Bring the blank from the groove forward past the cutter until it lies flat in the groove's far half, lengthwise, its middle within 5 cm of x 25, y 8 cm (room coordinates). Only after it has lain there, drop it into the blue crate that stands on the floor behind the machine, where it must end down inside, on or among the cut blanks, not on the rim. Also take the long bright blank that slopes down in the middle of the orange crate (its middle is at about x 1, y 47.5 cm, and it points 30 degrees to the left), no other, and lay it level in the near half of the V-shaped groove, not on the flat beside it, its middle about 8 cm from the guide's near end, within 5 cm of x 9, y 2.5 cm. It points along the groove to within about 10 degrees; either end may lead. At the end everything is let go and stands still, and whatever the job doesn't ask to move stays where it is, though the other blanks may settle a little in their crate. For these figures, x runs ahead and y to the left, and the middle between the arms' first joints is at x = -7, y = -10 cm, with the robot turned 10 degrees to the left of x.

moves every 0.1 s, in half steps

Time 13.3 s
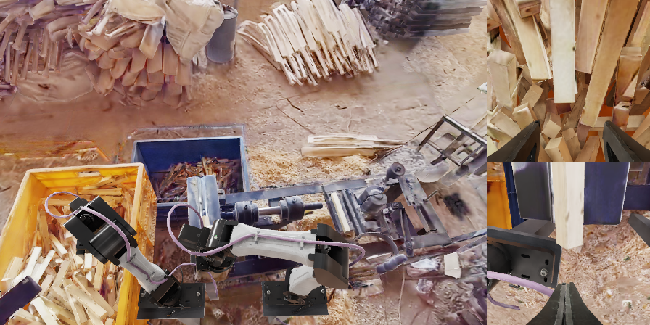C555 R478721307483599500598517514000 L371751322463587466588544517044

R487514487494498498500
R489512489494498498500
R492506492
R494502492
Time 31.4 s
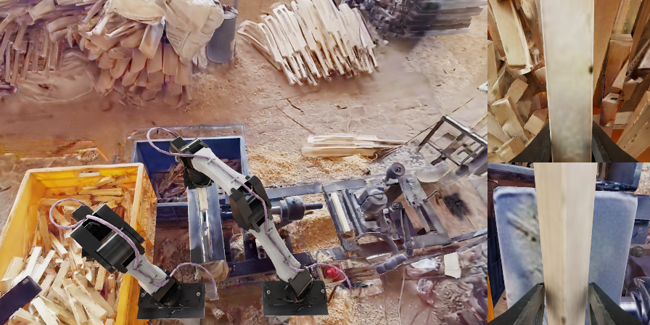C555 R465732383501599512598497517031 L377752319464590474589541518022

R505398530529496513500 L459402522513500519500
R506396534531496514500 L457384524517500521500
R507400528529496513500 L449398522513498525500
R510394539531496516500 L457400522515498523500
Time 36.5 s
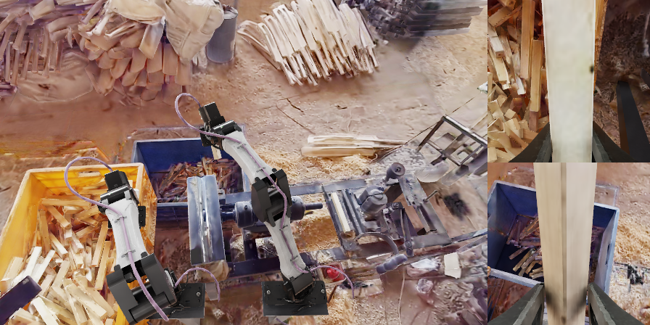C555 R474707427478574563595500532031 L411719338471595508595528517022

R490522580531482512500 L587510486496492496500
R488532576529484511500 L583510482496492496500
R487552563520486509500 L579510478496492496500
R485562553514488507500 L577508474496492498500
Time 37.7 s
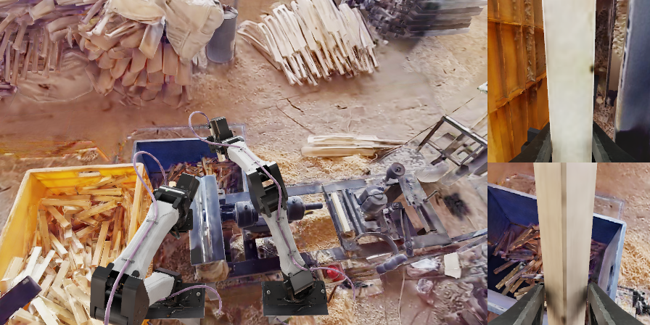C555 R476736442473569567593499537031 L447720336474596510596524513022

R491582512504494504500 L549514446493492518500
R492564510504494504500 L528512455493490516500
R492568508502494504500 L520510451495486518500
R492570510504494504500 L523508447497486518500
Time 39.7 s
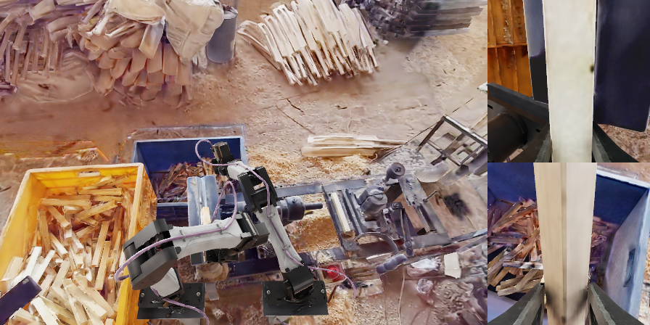C555 R477779443474573563592499539031 L476730317455589506589544513022

R490506508506496506500 L487500487497500514500
R490502508506496506500 L485496489499500512500
R490498508506496506500 L482492491499500512500
R490498508506496506500 L480492491499500512500
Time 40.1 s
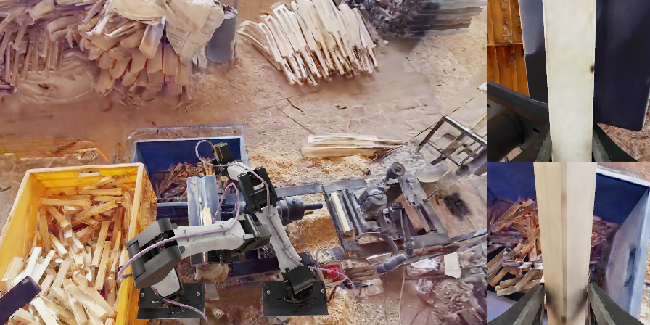C555 R477780444474573563592499539031 L477731316455589506589544513022

R488498507506496506500 L480492491497500512500
R490498508506496506500 L478494491497500512500
R492498506506496504500 L478492491497500512500
R494498506 L480494493498500510500
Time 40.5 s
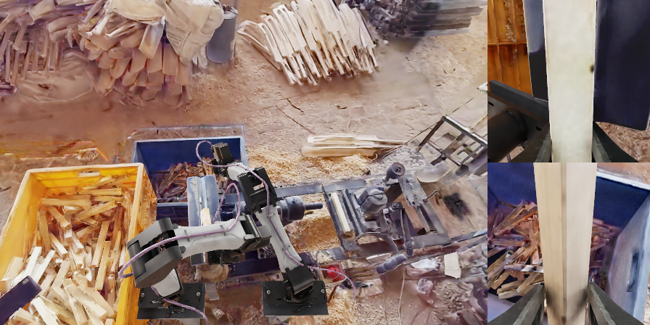C555 R476780444472571564592501540031 L476731316453588506588546513022

R496496504 L484496495500500508500
L490498498
L492500500
L494500502
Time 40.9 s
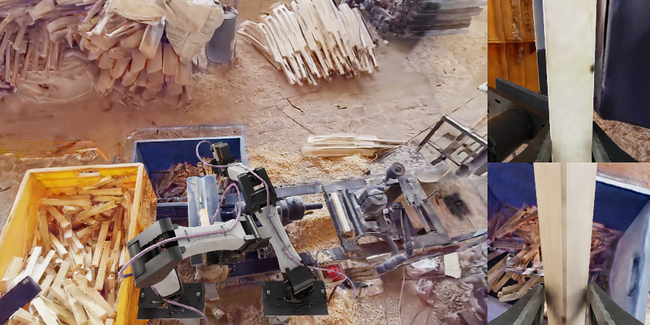C555 R476779445471570565591501540031 L475730315451587505587548513022

L496502502
L496502502
hold
hold
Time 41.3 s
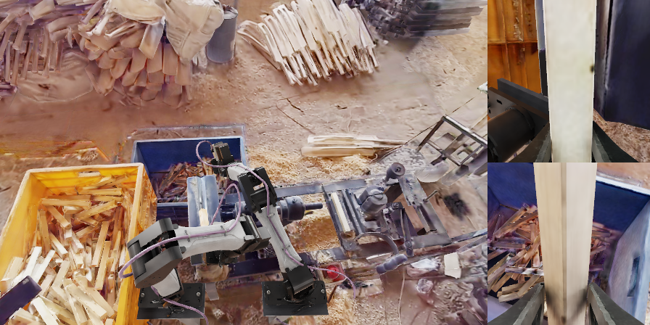C555 R476779445471570565591500541031 L474730315450587505586549513022

hold
hold
hold
R500502498498500500540 L502512498502502498500
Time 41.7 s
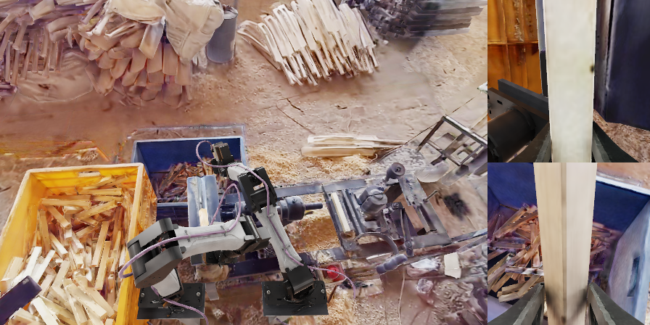C555 R476779445471570565591500541039 L474730315450586505586549513022

R500502498498500500540 L500524496
R500502498498500500540 L502534496506504498500
R500502498498500500520 L508538496508504496500
R502502498498500500512 L512528501508502496500
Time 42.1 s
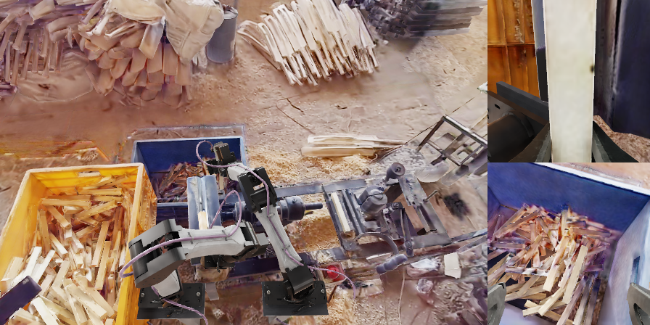C555 R476779445471570565591500541088 L472734314448585508585551512022

L514516503506500494500
R516476495496502500500 L514508507504498494500
R530450493496504498500 L512504505
R538432492494504498500 L510504502
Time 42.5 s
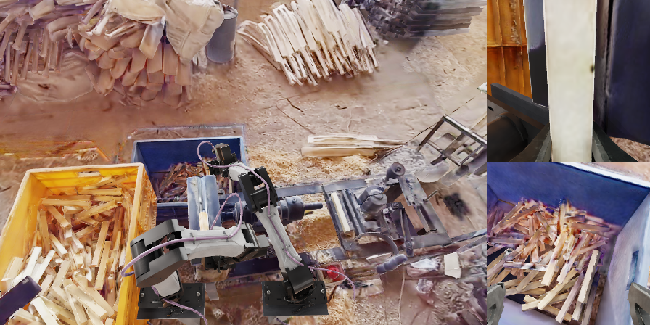C555 R479781443473573562592501540089 L473736314449585509586550513022

R542396496498506500500 L508502502502500496514
R538366506504506502500 L508502502500500496514
R534364504504504502500 L506502502500500498510
R536372498502504500500 L510504502
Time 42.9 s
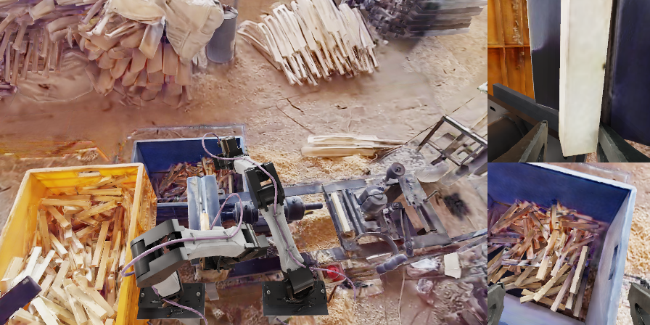C555 R485767444475574563593501536089 L472735314448585509585551513034

R543390486 L510504502
R545406478496502498500 L512504503
R547408474496504498500 L516494501
R549402476 L522486499
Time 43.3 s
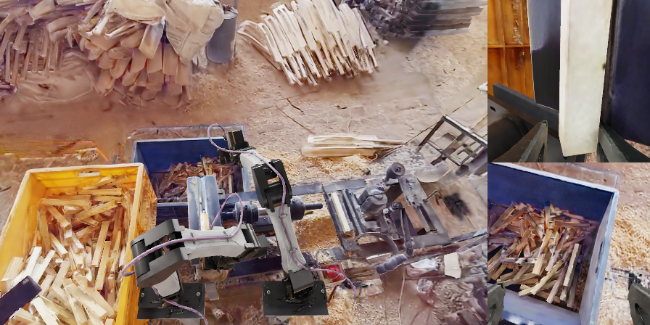C555 R493756442478576562594501534089 L473735314448585509585551513034

R545402474498502500500 L524478499
R553388473498504500500 L526462497500500490515
R564380467498504500500 L524448495499498486515
R572376459496504498500 L516422495497496476540
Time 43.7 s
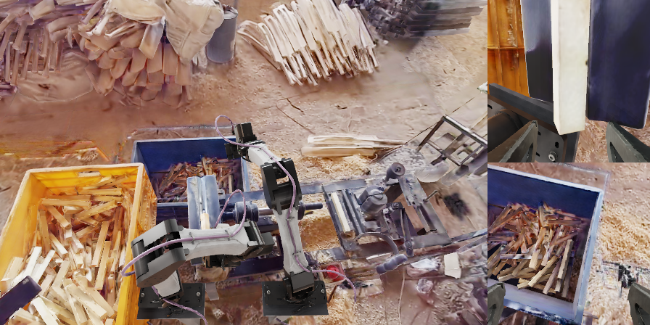C555 R502743439480577561595501530089 L478731315454588511588545514056

R574374458496504498500 L497396488493494472540
R550408464 L479414483491496482526
R524448469 L469448480488498495506
R505480474 L467480478488502509500
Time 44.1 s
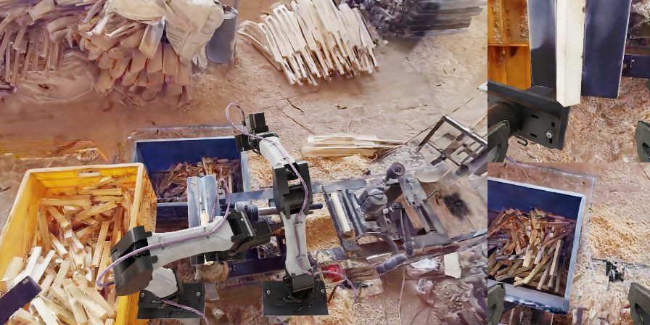C555 R511730437482577562596500527089 L480720316467594512594531516089

R495492476494496500500 L473492483487502511500
R495488480 L477492485490502509500
R495486484 L479492485490500508500
R495482488 L483494487492500506500
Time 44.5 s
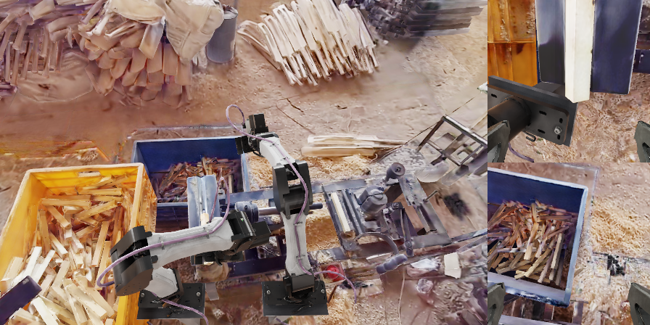C555 R511732435482579559596501528089 L478719314464593509593535514089

R494478494 L488494491496500504500
R494478498 L494496496
R496484500
R500496500
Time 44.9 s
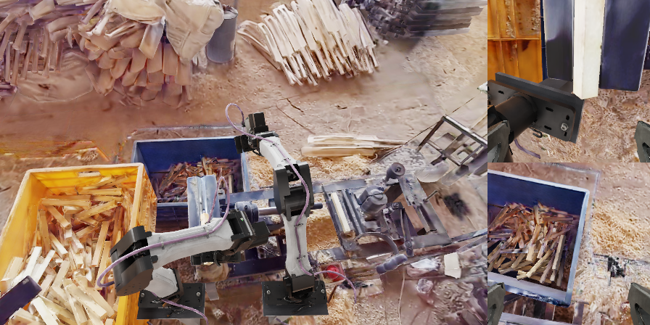C555 R510729434481578560596501529089 L477719313462592507592537514089

R500504502
R500506502
R500504502
R500504502
R500504502
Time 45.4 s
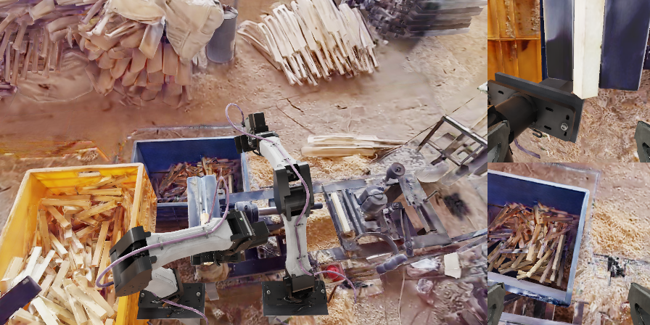C555 R510729434481578560596501529089 L477719313462592507592536514089

R500504502
R500504502
R500504502
R500504502
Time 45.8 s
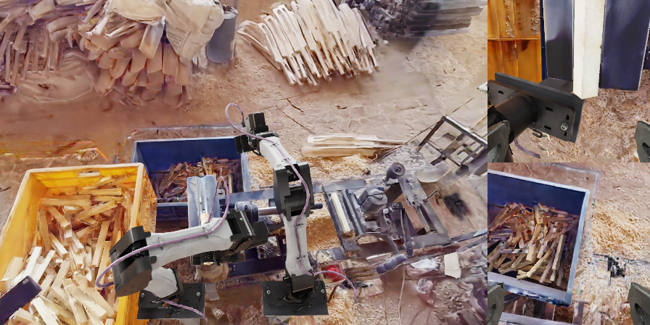C555 R510729434481578560596501529089 L477719313462592507592536514089

R500504502
hold
hold
hold
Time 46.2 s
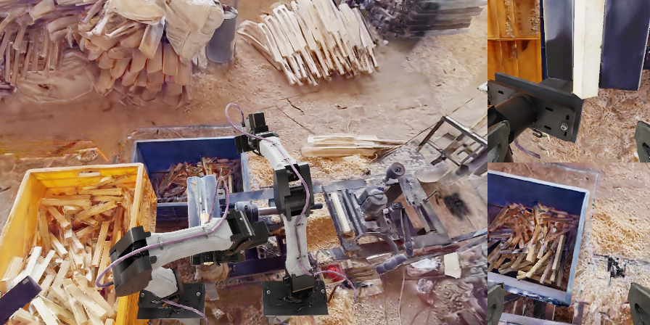C555 R510729434481578560596501529089 L477719313462592507592536514089

hold
R500504500
R502504500
R502504500
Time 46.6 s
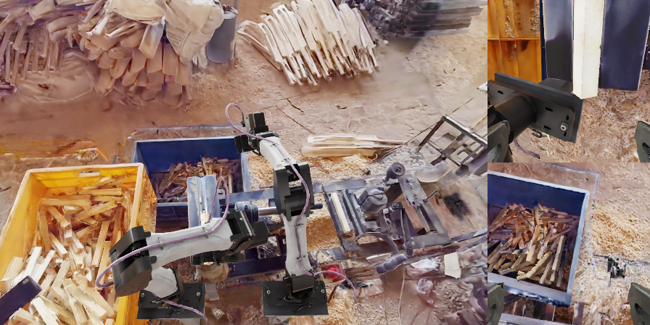C555 R510729435481578560596501529089 L477719313463592507592536514089

R502504500
R502504500
done
